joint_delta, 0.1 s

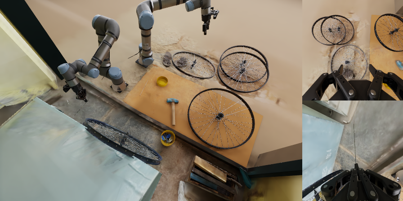R joints -172 -69 -130 -59 112 65, 14 -595 221, 40 -14 -91, -50 80 -34, 1. L joints -41 -90 -83 -81 78 37, 510 518 438, 34 6 -94, 17 -99 0, 87. Camera 808 -764 1251, -30 41 -86, 81 59 0

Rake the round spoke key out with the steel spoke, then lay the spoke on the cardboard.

R516507493510486521499
